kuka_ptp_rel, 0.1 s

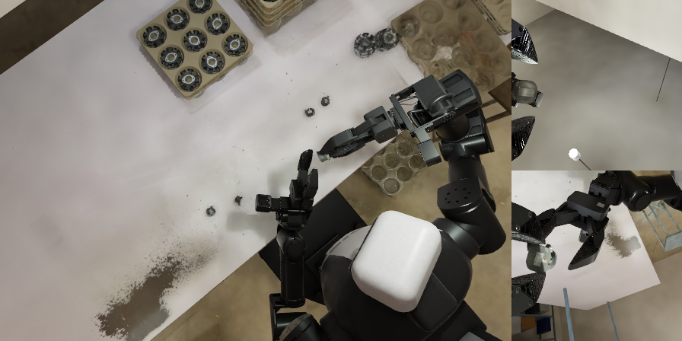R joints -21 -46 -9 -140 -15 -2 82, 325 -89 428, 19 86 -47, 40 37 84, 35. L joints 9 13 -34 -120 87 5 -42, 334 -55 406, 40 -45 80, -65 47 60, 64. Camera 341 126 1141, 9 -7 -99, -63 -78 0

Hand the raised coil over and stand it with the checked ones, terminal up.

R: PTP_REL {A1 0.12, A2 -0.05, A3 -0.24, A4 -0.02, A5 -0.09, A6 -0.04, A7 0.03}
R: GRIP(0.0)
L: GRIP(63.9)
